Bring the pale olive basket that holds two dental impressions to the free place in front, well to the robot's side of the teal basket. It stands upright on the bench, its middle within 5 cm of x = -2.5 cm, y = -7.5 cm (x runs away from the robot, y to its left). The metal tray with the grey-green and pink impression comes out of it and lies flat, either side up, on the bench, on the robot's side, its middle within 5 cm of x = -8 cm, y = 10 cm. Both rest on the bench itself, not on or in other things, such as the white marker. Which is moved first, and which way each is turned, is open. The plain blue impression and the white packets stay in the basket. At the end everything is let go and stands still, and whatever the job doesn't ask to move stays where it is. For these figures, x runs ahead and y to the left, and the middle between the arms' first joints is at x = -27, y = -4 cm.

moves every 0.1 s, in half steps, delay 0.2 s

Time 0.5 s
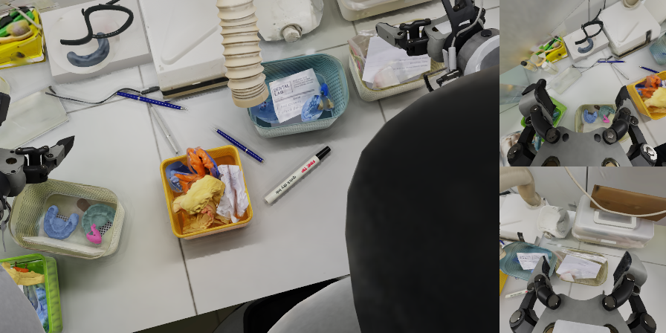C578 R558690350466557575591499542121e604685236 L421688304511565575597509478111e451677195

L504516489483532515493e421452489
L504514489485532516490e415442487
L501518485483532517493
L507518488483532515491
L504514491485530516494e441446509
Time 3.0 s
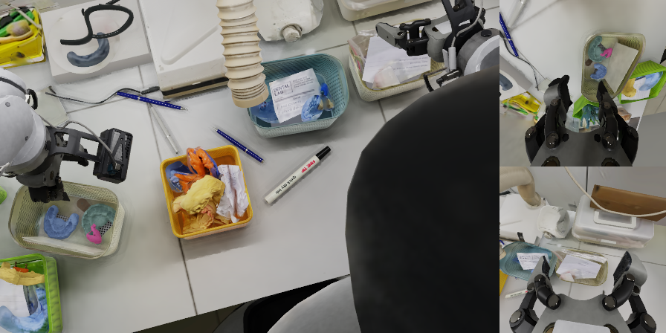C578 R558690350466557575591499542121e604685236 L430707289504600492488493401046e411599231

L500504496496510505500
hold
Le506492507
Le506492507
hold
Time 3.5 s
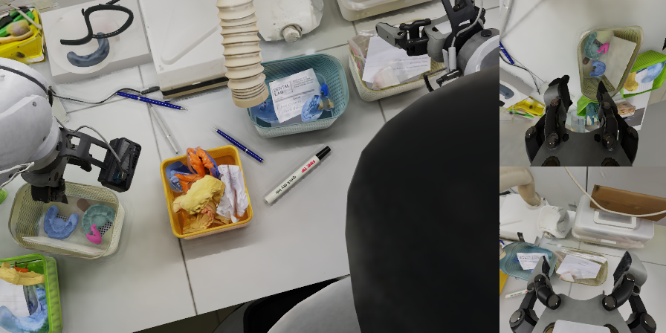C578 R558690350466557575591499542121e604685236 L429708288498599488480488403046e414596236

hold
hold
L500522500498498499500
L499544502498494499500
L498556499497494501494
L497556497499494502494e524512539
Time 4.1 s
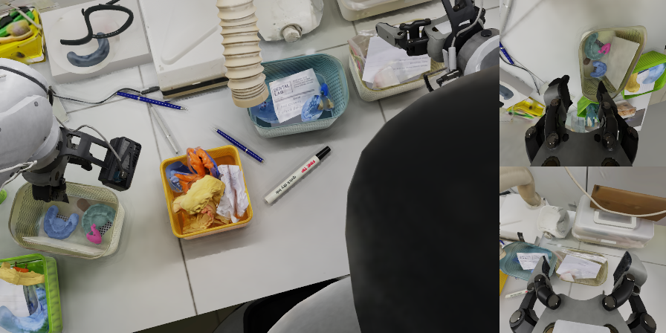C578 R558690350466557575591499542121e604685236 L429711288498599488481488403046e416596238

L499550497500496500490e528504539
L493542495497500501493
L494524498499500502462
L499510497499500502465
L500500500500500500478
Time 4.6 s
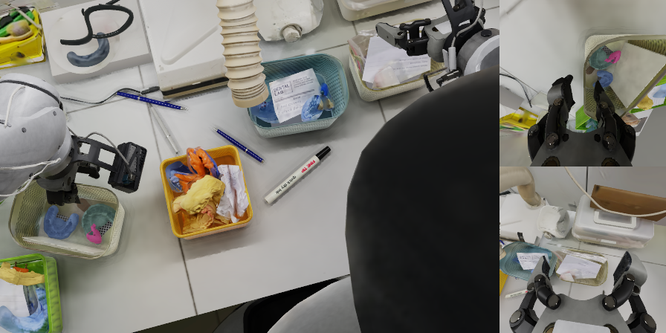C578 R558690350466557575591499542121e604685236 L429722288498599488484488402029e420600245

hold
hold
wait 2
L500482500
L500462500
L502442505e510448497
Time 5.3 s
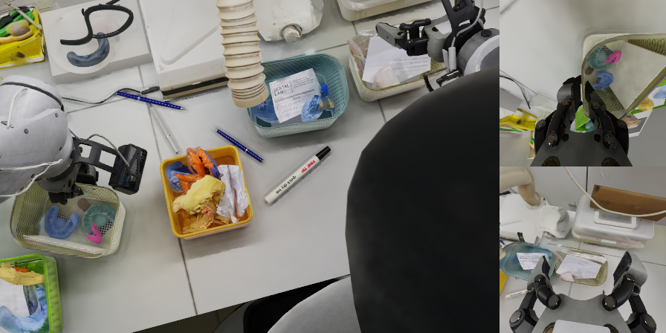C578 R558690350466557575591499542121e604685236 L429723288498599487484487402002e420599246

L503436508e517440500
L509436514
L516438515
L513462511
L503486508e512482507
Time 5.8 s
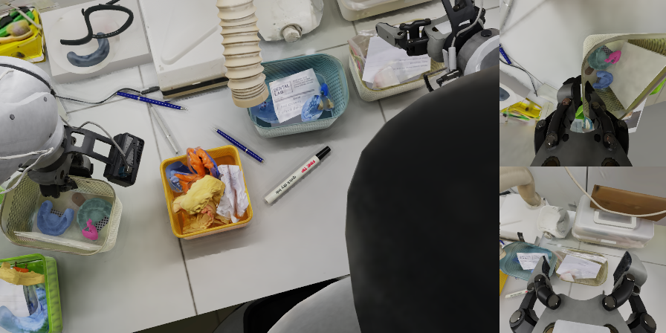C578 R558690350466557575591499542121e604685236 L431709289499599487485487402002e422589244

Le512490509
hold
hold
L501498503
hold
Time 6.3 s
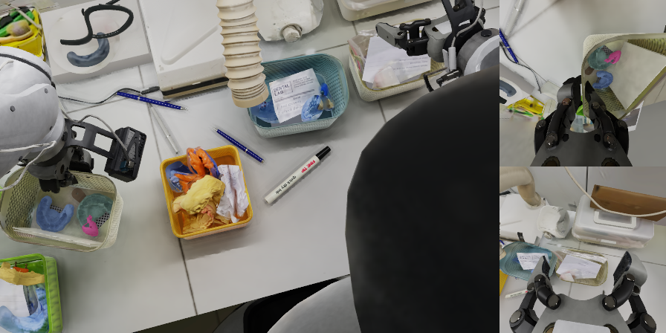C578 R558690350466557575591499542121e604685236 L432706290498599487485487402002e424585245

hold
L522486498500498500499
L544476491500494500499
L556468489500492500499
L558466488500490500499e541450510
L560464489502490501499e547446512
L554464487500492504499
L559468486499492502499
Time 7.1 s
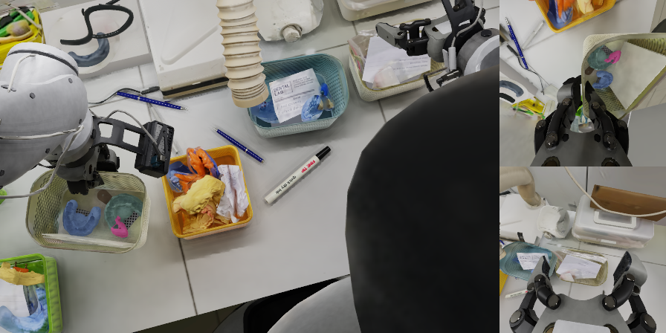C578 R558690350466557575591499542121e604685236 L445699288500599488493488401002e429578246

L562472490500492500499
L566478491500492500499
L567482492500492500499
L569486494500490500499
L568490496499490502499
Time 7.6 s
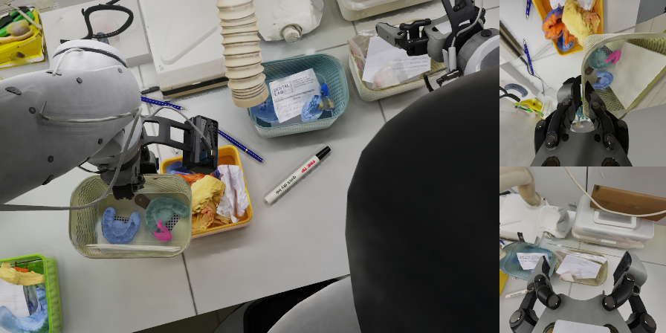C578 R558690350466557575591499542121e604685236 L461692285501599488502488401002e439569248

L570496497499492502499
L570500497500492500499e530502518
L570502497500492500499e524508520
L572506496500492500499
L574508497500492500499
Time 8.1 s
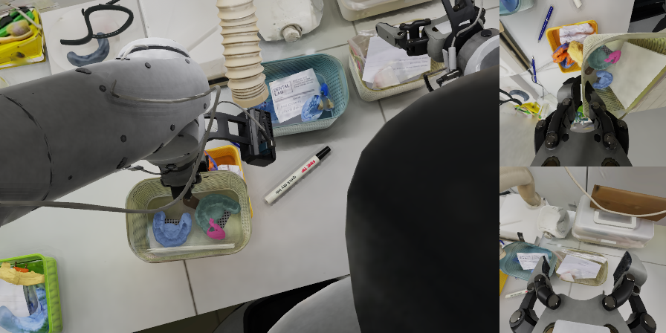C578 R558690350466557575591499542121e604685236 L478691284501599488512488401002e449566252

L572508498498490499499
L572508498498490499499
L571508500500492500499e526520523
L571512500500490500499e523526524
L573516500499488497499
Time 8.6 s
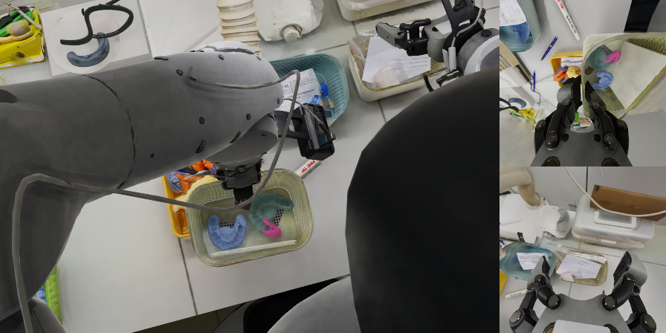C578 R558690350466557575591499542121e604685236 L497692284502599488521488403002e459568257

L568524501500490500499
L565532504500490500499
L559544503498490499499
L548552508498490499499e519562533
L540560507498490499499e511570532
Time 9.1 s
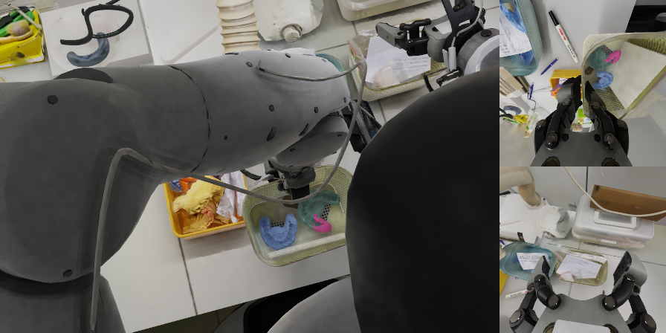C578 R558690350466557575591499542121e604685236 L514698285504599489532488406002e467575264

L536562506498490499499
L523540502
L513536501e495544513
L509542504501496498499e489550513
L511542498
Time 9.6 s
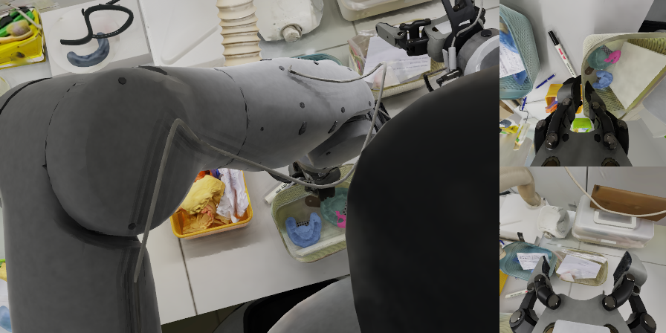C578 R558690350466557575591499542121e604685236 L522710287504599489538488408002e472588270

L506528500
L502524501
L501524498e487534506
L501522498e483536504
L503518497
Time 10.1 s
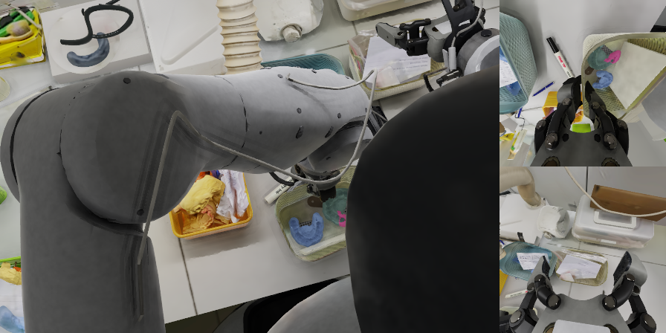C578 R558690350466557575591499542121e604685236 L523718288505599489539488409002e471596272

L502516501
L500516500
L498518499
L501514498e489524502
L500506500e487520501
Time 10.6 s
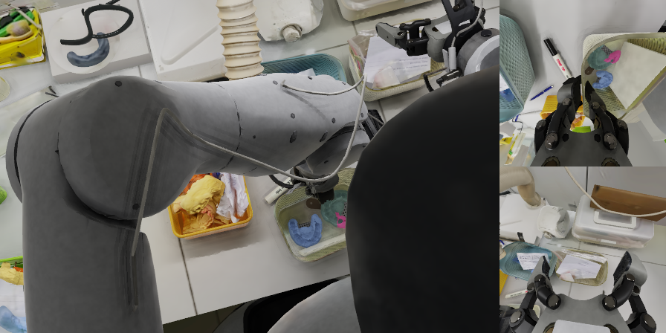C578 R558690350466557575591499542121e604685236 L523722288505599489539488409002e470602273

L503502499
hold
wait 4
L500500500500500500531
L500500500500500500531
L498500499499500502522
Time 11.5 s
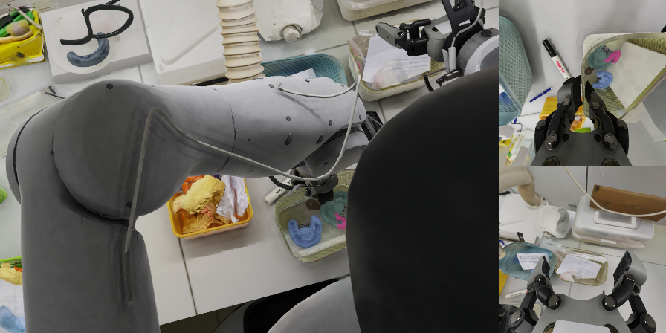C578 R558690350466557575591499542121e604685236 L523723288505599489539488409006e468604273

L498500499499500502505
hold
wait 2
L501474498500500500507
L500448500500500500507
L504440501503504499509
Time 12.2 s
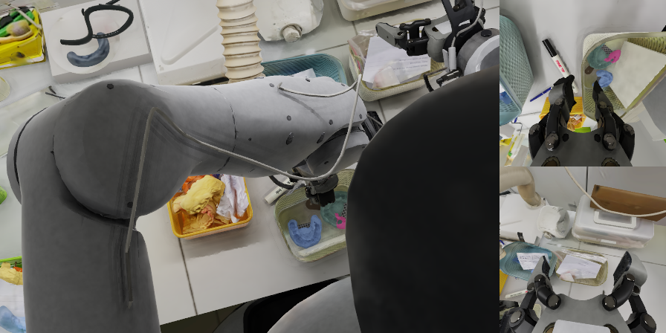C578 R558690350466557575591499542121e604685236 L523722287505599488539487409032e468604273

L507446498504508500506e481472493
L516466487506520500507e493484497
L524482483509528499505
L524490477509530499506
L520492482509526499505
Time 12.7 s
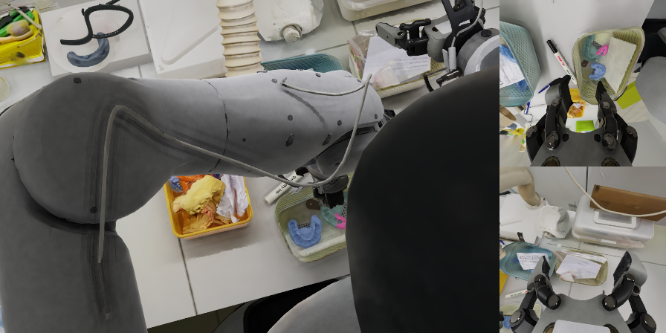C578 R558690350466557575591499542121e604685236 L526711286504600492530491405044e466597272

L516494487506520500500
L513496490504514501500e499508502
L510496491504512501500e495510502
L511498487503510499500
L510498491503512499500
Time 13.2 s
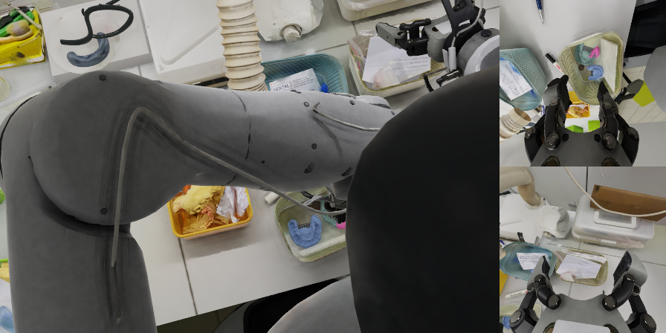C578 R558690350466557575591499542121e604685236 L530710282502600497512497401049e469596272

L513498490504514500500
L509496493504510500500
L504496495503546499506e497506501
L499498502503582499506e493508502
L499500502502590501507
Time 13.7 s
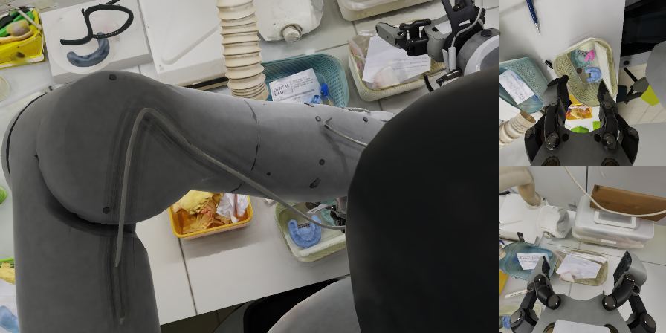C578 R558690350466557575591499542121e604685236 L533709280503600499496500400050e470596272

L499500502503590499500
L499500504504592500506e489516502
L497500501504592501500e481524504
L503500497501590498505
L501500498501590498500
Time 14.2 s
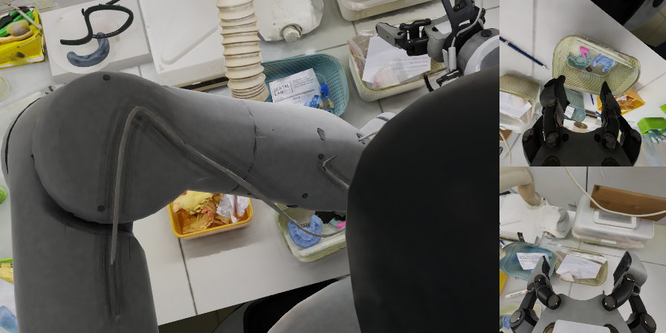C578 R558690350466557575591499542121e604685236 L532709280502600500421502439059e470597272

L498500499503594499506
L496500499502600501505e546440492
L491500501503568503500e546442492
L481498505503530508500e526468495
L490498505503506503500
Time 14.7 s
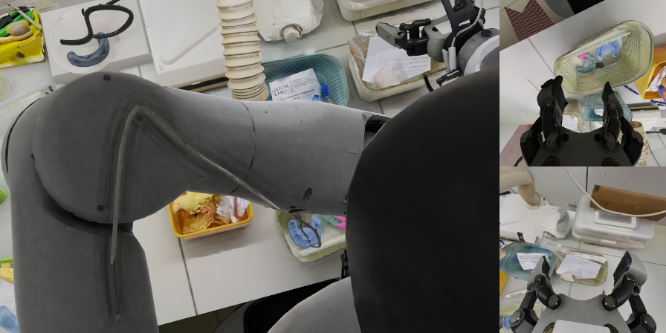C578 R558690350466557575591499542121e604685236 L534709279505600499401505510066e470597272

hold
hold
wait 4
L501524503504492500500
L502548505509484499500
L501562496504486500500
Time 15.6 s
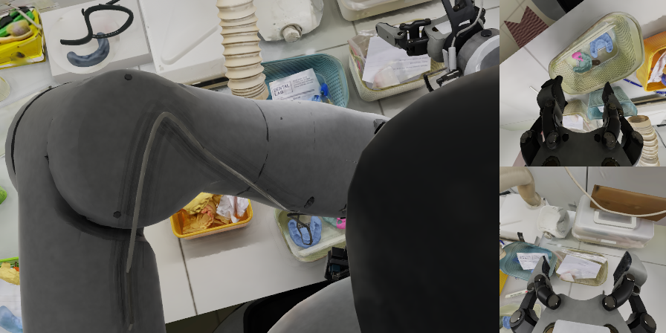C578 R558690350466557575591499542121e604685236 L533710280503600501401503517066e473594271

L502564494503490499500e523540507
L502562494e528534504
L497560497
L499552497
L500546496
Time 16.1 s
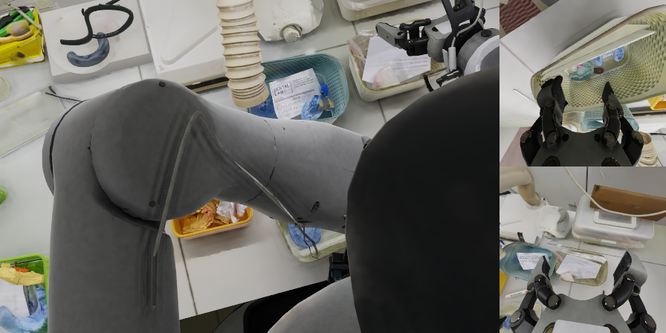C578 R558690350466557575591499542121e604685236 L533724281503600506400503508066e476604273

L501538496
L501532496
L503518497500500500460
L503506497500500500460
L501502498500500500460e494510500
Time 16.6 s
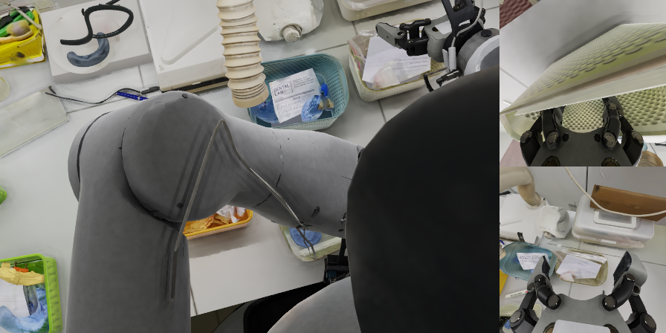C578 R558690350466557575591499542121e604685236 L533733280503600506400503508060e478611273

L501502498497500501460e494510500
L501502498498500499460
L501502498500500500460
L499488497
L499472497
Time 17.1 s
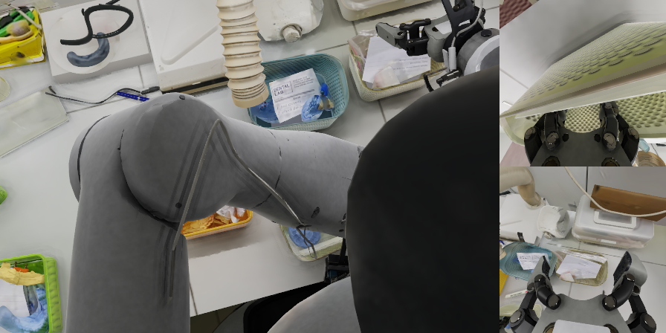C578 R558690350466557575591499542121e604685236 L533734281503600506400502508050e478612273

L501454503
L500444506
L500438504
L502434505
L502432505
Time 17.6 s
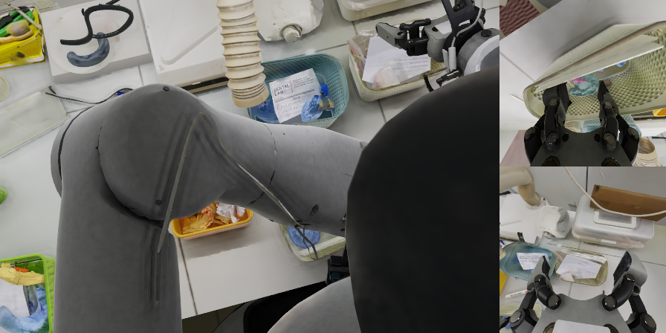C578 R558690350466557575591499542121e604685236 L533725280502600506400502508050e476606273

L502434505e500434489
L500434504e503430486
L500432506
L502458505
L502484507
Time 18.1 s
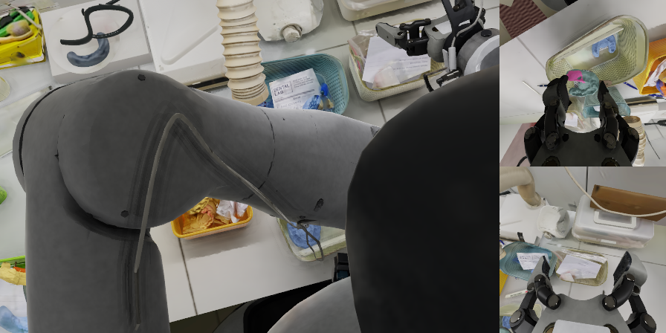C578 R558690350466557575591499542121e604685236 L533709279502600506400502508050e474593271

hold
hold
hold
hold
hold
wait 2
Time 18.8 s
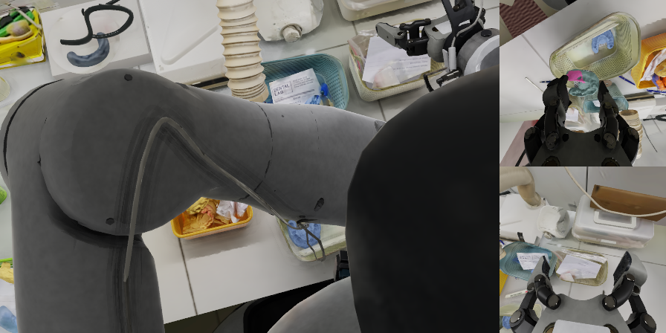C578 R558690350466557575591499542121e604685236 L533706280503600506400502508050e472589270

hold
L475500486
L451500471
L437502463
L437502463e477460482
L435502462e482456480
L429500466
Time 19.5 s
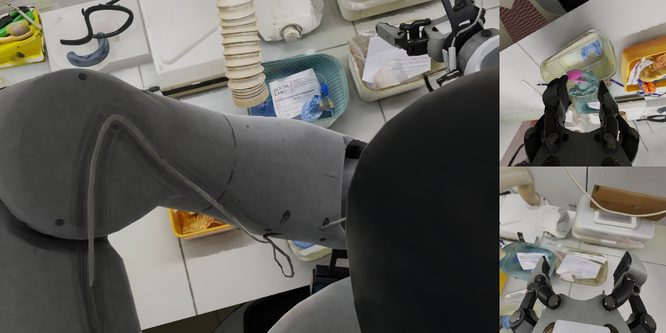C578 R558690350466557575591499542121e604685236 L524705275503600506400503508050e466587269

L435500464
L437500463
L435500462
L435502462
L437510463
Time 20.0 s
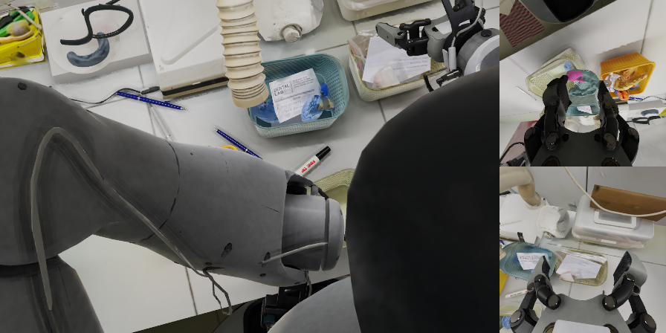C578 R558690350466557575591499542121e604685236 L508705266503600506400502509050e458580264

L439516464
L448534469
L457550473
L471564476
L480570484
